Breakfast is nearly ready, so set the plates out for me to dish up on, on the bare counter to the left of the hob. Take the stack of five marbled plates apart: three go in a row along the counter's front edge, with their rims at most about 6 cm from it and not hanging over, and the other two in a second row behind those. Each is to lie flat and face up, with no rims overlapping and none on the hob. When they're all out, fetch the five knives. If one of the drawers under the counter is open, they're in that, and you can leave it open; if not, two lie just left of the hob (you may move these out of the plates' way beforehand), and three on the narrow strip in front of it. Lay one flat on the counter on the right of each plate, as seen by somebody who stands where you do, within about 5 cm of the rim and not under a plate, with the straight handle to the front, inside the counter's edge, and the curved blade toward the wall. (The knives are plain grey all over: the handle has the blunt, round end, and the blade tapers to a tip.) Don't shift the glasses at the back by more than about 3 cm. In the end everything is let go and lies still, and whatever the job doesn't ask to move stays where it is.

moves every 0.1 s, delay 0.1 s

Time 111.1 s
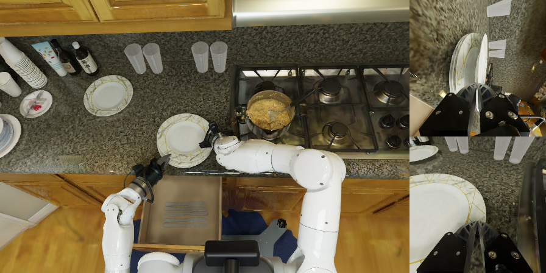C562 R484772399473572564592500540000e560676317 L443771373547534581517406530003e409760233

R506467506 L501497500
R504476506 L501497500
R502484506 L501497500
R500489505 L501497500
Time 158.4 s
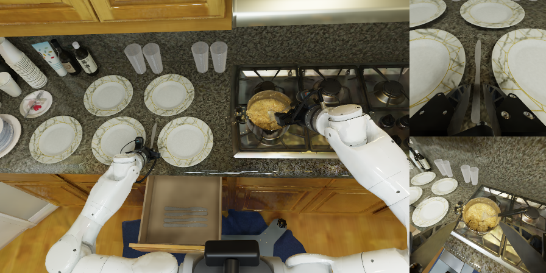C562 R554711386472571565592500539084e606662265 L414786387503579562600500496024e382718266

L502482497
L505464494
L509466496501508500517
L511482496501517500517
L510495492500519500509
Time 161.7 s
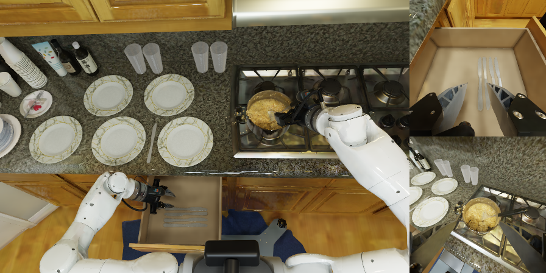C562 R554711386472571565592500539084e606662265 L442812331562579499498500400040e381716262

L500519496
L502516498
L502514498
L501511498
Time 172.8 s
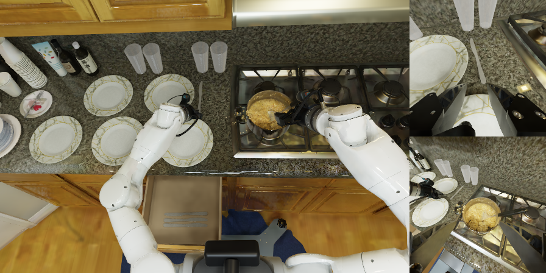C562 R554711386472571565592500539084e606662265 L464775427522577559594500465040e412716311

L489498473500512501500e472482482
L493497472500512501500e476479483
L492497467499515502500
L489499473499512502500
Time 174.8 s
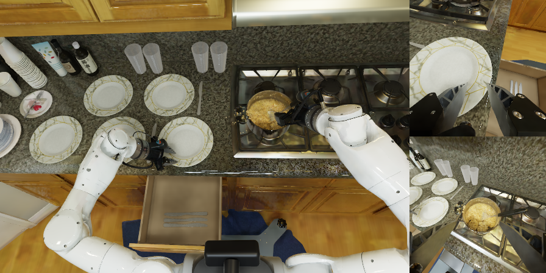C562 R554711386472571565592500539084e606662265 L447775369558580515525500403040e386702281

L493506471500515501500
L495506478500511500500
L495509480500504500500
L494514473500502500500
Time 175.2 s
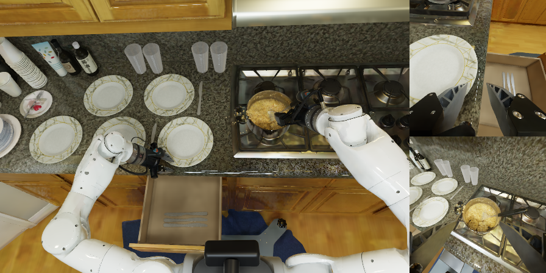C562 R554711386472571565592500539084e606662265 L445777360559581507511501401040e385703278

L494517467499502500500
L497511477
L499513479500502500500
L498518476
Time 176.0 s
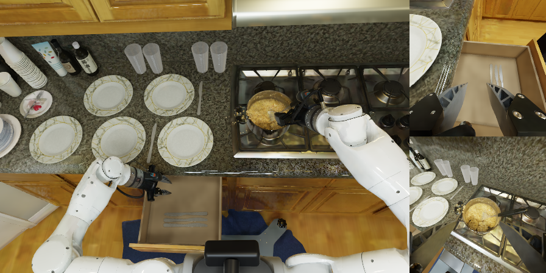C562 R554711386472571565592500539084e606662265 L441791340558581504507500400040e381706262

L498525471
L500516481
L499516481499501499500
L498521477
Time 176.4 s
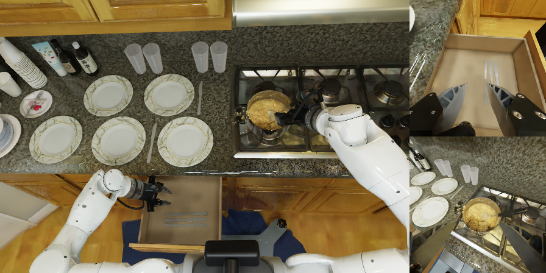C562 R554711386472571565592500539084e606662265 L440799331559581503504501400040e380707256

L497526471499502500500
L500516480
L501518484
L500524484
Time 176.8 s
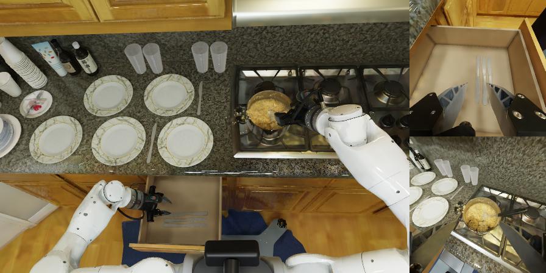C562 R554711386472571565592500539084e606662265 L439806323559581502503500400040e380708253

L500525480499501500500
L501519485
L502516492
L502514495
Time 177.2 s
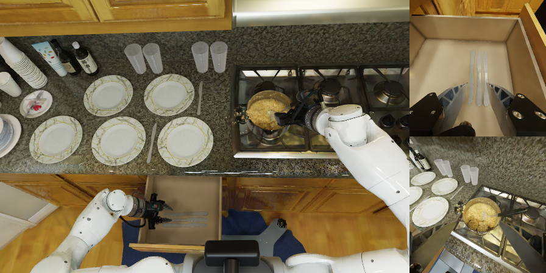C562 R554711386472571565592500539084e606662265 L439816317559581501502500400040e380708252

L501512497
L501510498
L501508499
L501508499
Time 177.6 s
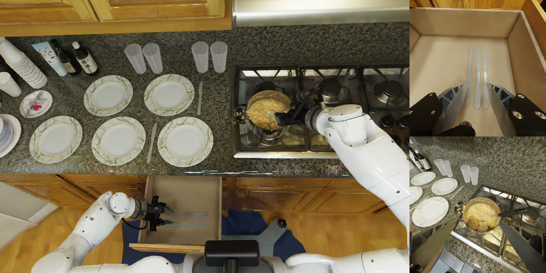C562 R554711386472571565592500539084e606662265 L439820317559581501502500400040e380708255

L501508499
L501507498
L501506499
L501503499
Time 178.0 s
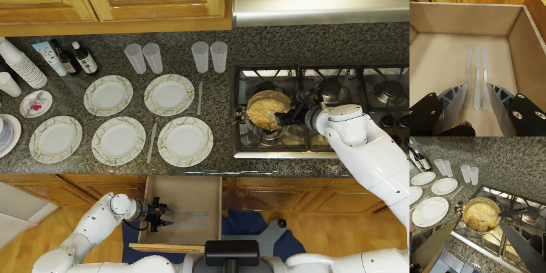C562 R554711386472571565592500539084e606662265 L440823316559581501502500400040e380709256

hold
hold
hold
L501511501500501500481
L501522501500501500481
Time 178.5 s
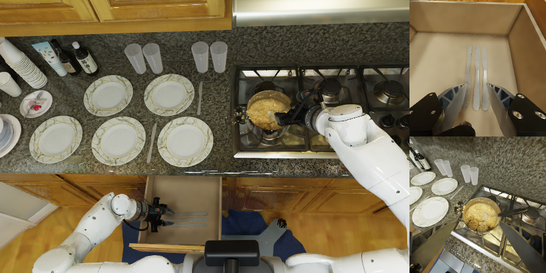C562 R554711386472571565592500539084e606662265 L440825317559581501501500400032e380709258

L500523499499501500489
L499518498
L499512499
L500509499
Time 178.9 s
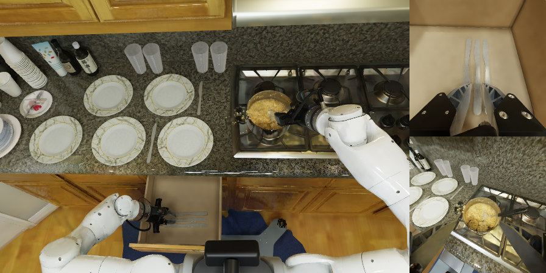C562 R554711386472571565592500539084e606662265 L440832316559581500500500400021e381711264

L500505500
L500503500
L499503499500499501480
L499503499500499501480
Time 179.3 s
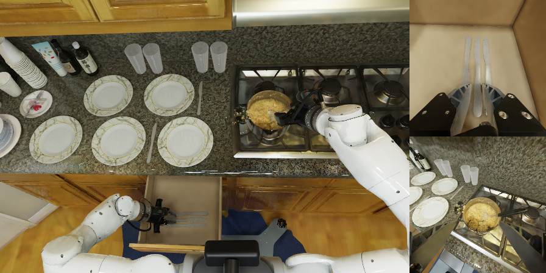C562 R554711386472571565592500539084e606662265 L440833317559581501501501400012e381711265

L498502496499500501490
L498502496499500500490
L498497496499500500490
L498491497
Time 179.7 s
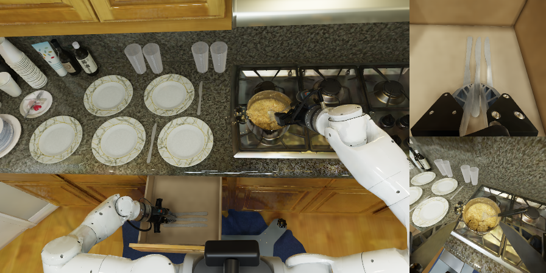C562 R554711386472571565592500539084e606662265 L440833316559581500501500400012e381711263

L500480501
L502471505
L502480505
L503492505
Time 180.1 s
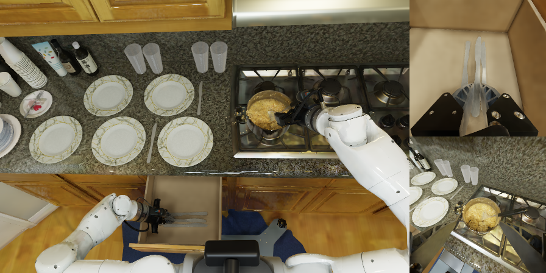C562 R554711386472571565592500539084e606662265 L440826316559581500501499400011e380709259

L501498503
L501498503
L501498503
L501498503
L501498502
hold
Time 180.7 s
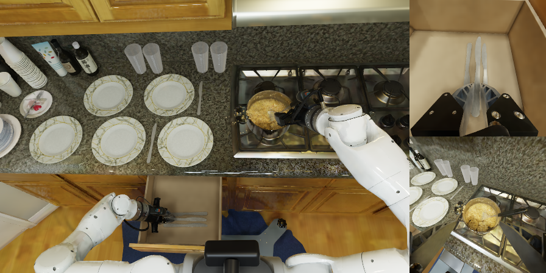C562 R554711386472571565592500539084e606662265 L440825316559581500501500400011e380709258

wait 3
L497484512
L495468523
L492457536
L491454537
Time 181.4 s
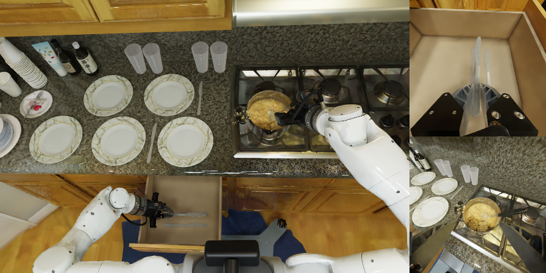C562 R554711386472571565592500539084e606662265 L438815323559581499501498400011e380708259

L491453538
L491453538
L491453538
L491453539
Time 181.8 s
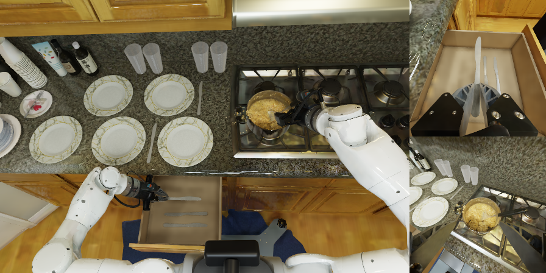C562 R554711386472571565592500539084e606662265 L435795337559581499501499400011e381706264

L490456541
L488458543
L486463546
L485467548
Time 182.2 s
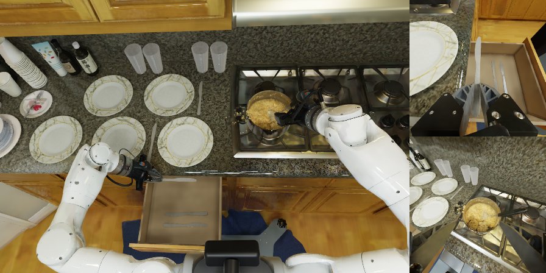C562 R554711386472571565592500539084e606662265 L431778353559581499500499400011e384704274

L486475543502491499490
L487482538503484498490
L491491522502488499490
L493492522502488499490
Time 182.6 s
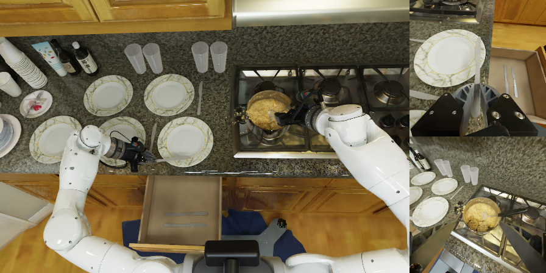C562 R554711386472571565592500539084e606662265 L426770368560580510515502401011e386702282

L491490529502485498490
L492492523502489498490
L491494524502489498490
L489495531502485497490
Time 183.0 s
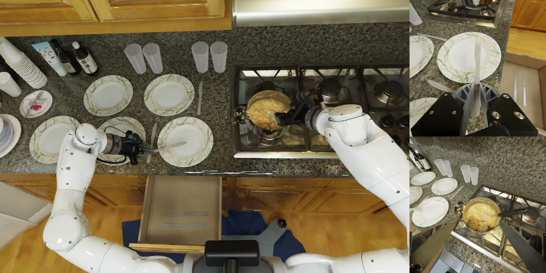C562 R554711386472571565592500539084e606662265 L423767378559577524533504406011e387701282

L491497524502488498490
L491499524502489499490
L490499530502486498490
L491500525501488498490
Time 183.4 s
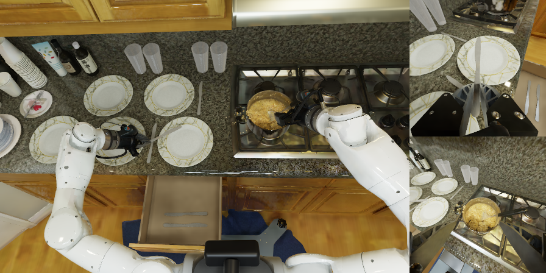C562 R554711386472571565592500539084e606662265 L419765390555574538551506414011e387702283

L490500525501488498490
L488499531502486498490
L490500525502489499490
L490501525502488498490
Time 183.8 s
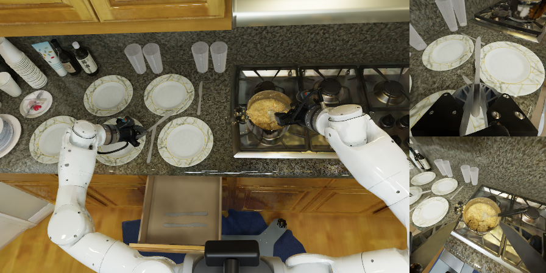C562 R554711386472571565592500539084e606662265 L415764401550572549565507424011e388703286

L488501531502485497490
L491502524501488498490
L490502524501489499490e504510508
L486503530502486498490e506511510
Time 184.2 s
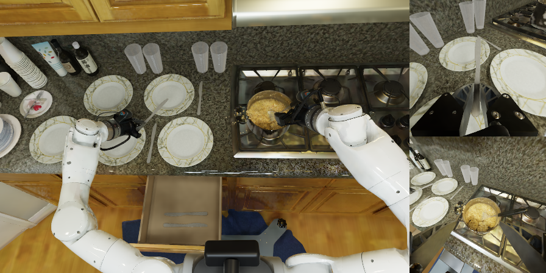C562 R554711386472571565592500539084e606662265 L411764413542569559578506438011e390704289

L489502524502488497490
L487505522501487498490
L483506528502484498490
L491506519501490498490
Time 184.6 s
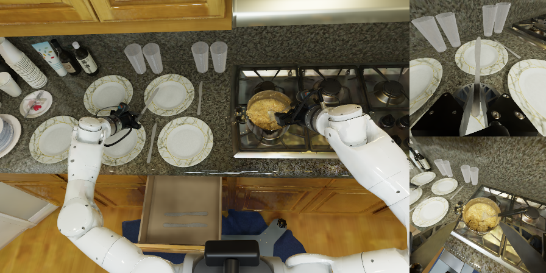C562 R554711386472571565592500539084e606662265 L406764423532565568588505453011e392707292

L488508518501489498490
L481509526502484498490
L488509517501489499490
L488509517501489498490
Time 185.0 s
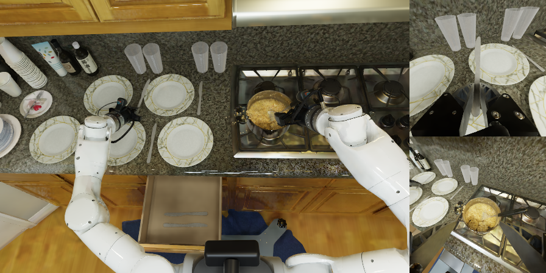C562 R554711386472571565592500539084e606662265 L400767433520562575596504471011e395710296

L481509524502484497490
L488509517501489498490
L489512514501490499490
L484514518502487498490
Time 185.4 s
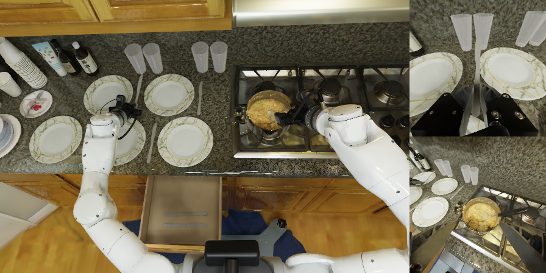C562 R554711386472571565592500539084e606662265 L393769441508559580599502489011e400713301

L492524512501492498490
L495526504
L495521499
L498517499
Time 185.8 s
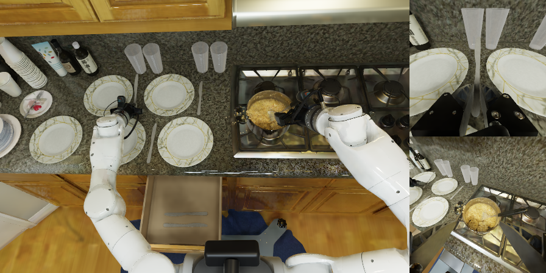C562 R554711386472571565592500539084e606662265 L392777444503558581600499496011e404717305

L499516499
L499514498
L499512498
L499511499
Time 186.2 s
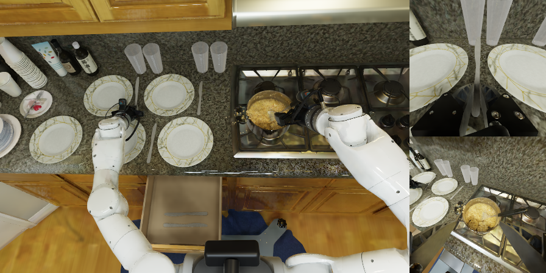C562 R554711386472571565592500539084e606662265 L391781444503558581600499496011e405719305

L500511499
L499511498
L499513498
L500514498
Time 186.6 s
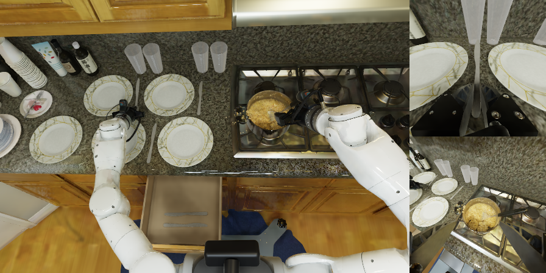C562 R554711386472571565592500539084e606662265 L391783445503558582600499496011e406720306

L500511498
L499508497498500501514
L499505497499500501514
L499503498499500501511
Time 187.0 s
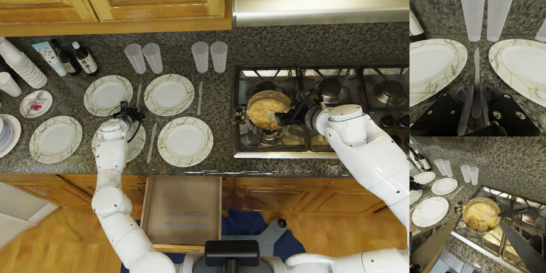C562 R554711386472571565592500539084e606662265 L392785444503559581600500496023e407721306

L499503499
L499502499
L500501500
hold
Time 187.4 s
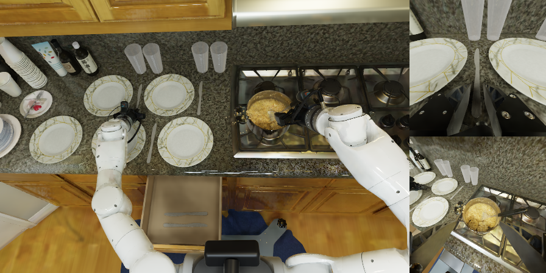C562 R554711386472571565592500539084e606662265 L391786444503559581600500496024e405720305

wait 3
L501482496
L501464491
L506466482501504499516
L514482472501507500516
L513494465499507501509
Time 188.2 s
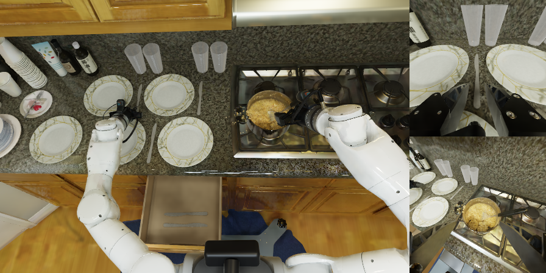C562 R554711386472571565592500539084e606662265 L392776436505559580600501493039e397716297

L512498477499505500500
L511499477500505500500
L511500469499506500500
L510500464499506500500
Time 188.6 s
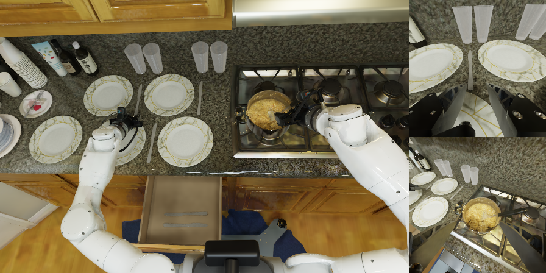C562 R554711386472571565592500539084e606662265 L395774425511560579599502485040e389714286

L510501475499505500500
L511503475499507501500
L512502469499509501500
L510502468498509501500
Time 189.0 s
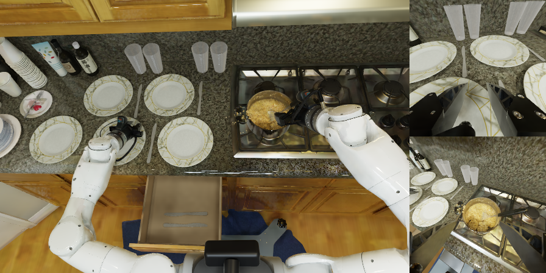C562 R554711386472571565592500539084e606662265 L400774413518561577597503475040e384712276

L512503468498513502500
L514502467498518502500
L512502467497519502500
L511502468497518503500
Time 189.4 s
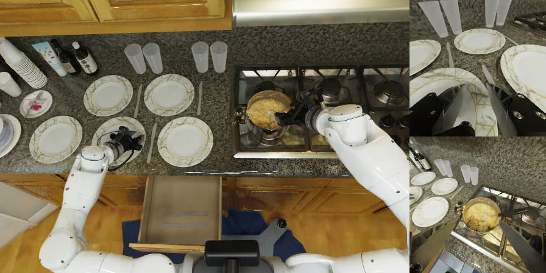C562 R554711386472571565592500539084e606662265 L406776399534565568588504452040e382710269

L510502469498518503500
L511503468498519502500
L511503468497518502500
L510503468497518503500
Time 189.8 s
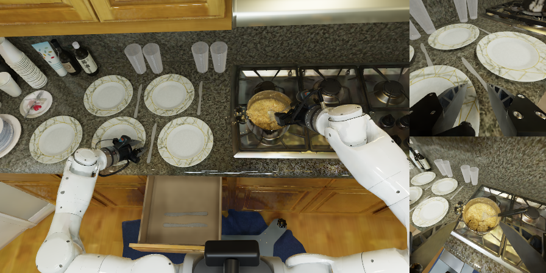C562 R554711386472571565592500539084e606662265 L411778385548569554571505430040e381709266

L511502469498519503500
L511502469498518502500
L512503469498518502500
L512504468497519503500
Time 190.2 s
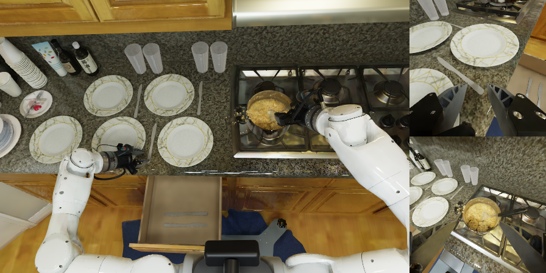C562 R554711386472571565592500539084e606662265 L416779373557572538551505414040e381708266

L512505469497519503500
L512505470498519502500e501506505
L512507470498519503500e502507505
L513508471497519502500
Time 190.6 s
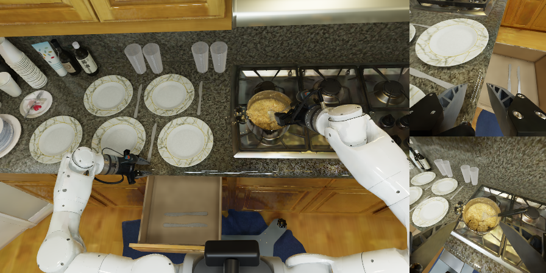C562 R554711386472571565592500539084e606662265 L421782358562577516521503402040e382709268

L514510470498517502500
L512513469498513502500
L508510476498509501500
L509511478499504500500
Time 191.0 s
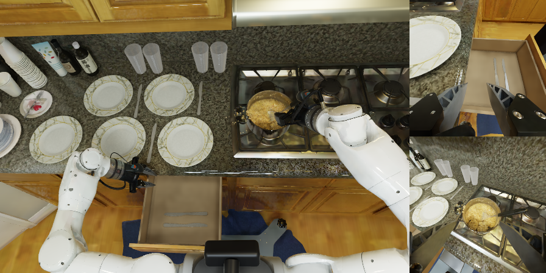C562 R554711386472571565592500539084e606662265 L426786347562579501502500400040e382710267

L511515473
L513518466
L510513476
L510514477
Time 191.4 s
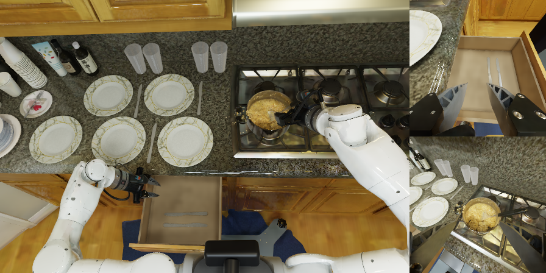C562 R554711386472571565592500539084e606662265 L429791337562579501501500400040e380708260

L512518475
L512522469
L509516477
L509516477
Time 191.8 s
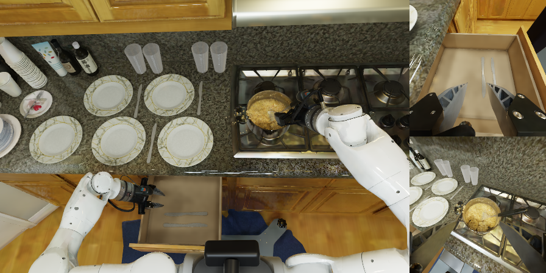C562 R554711386472571565592500539084e606662265 L433798328562579501501500400040e380706254

L511519475500501500500
L512523470
L509516478
L509518480
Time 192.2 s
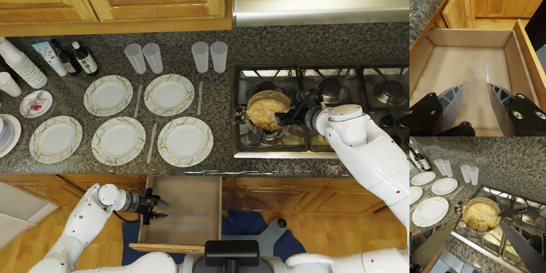C562 R554711386472571565592500539084e606662265 L437806319562579501500500400040e380705250

L509523481
L509524478498501500500
L507519483
L507516490
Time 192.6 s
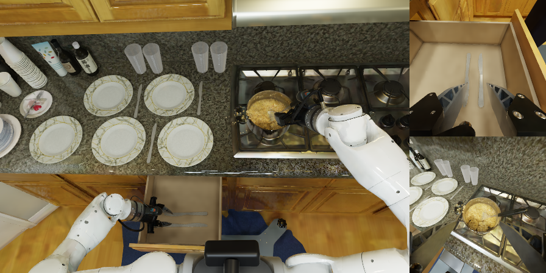C562 R554711386472571565592500539084e606662265 L440814312561579500500500400040e380705250

L505514494
L503512496
L502511497
L502509497
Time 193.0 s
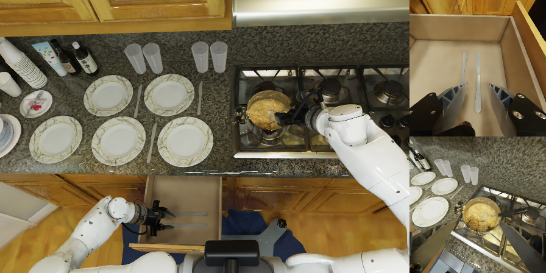C562 R554711386472571565592500539084e606662265 L442819311561579500500500400040e380706252

L501508498
L501508498
L501508498
L501506498
